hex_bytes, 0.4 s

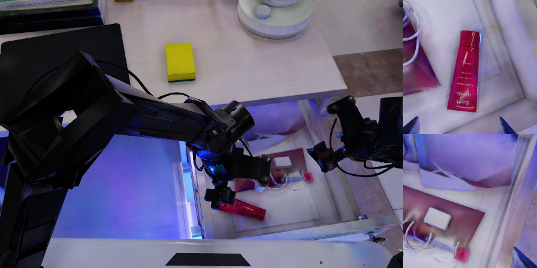R 282 634 340, -35 80 48, 86 7 50, 86. L 67 671 250, 33 93 -15, -23 -7 -97, 60. Camera 616, 0 87 50, 100 0 0

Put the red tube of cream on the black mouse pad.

87A8A384D8258FC7C800084B7DB8E17A67E88904FD
